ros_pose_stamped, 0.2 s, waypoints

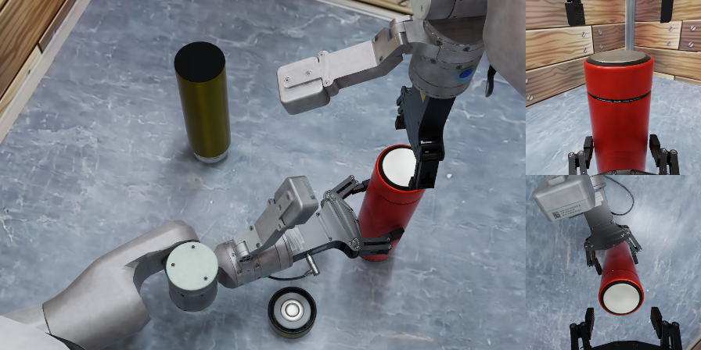R 472 -174 267, 0 -3 -100, 93 37 -1, 70. L 463 -163 121, 64 -77 -8, -77 -64 0, 69. Camera 85 -114 865, 46 13 -88, 28 -96 1
right_pose: {position: {x: 0.4725, y: -0.1738, z: 0.2669}, orientation: {x: 0.561, y: 0.828, z: -0.011, w: 0.010}}
right_gripper: {position: 0.0696}
left_pose: {position: {x: 0.4630, y: -0.1634, z: 0.1213}, orientation: {x: 0.664, y: -0.313, z: 0.615, w: 0.288}}
left_gripper: {position: 0.0692}

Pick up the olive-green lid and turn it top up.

right_pose: {position: {x: 0.4725, y: -0.1738, z: 0.2670}, orientation: {x: 0.561, y: 0.828, z: -0.010, w: 0.010}}
right_gripper: {position: 0.0700}
left_pose: {position: {x: 0.4415, y: -0.1384, z: 0.1223}, orientation: {x: 0.668, y: -0.313, z: 0.611, w: 0.288}}
left_gripper: {position: 0.0700}
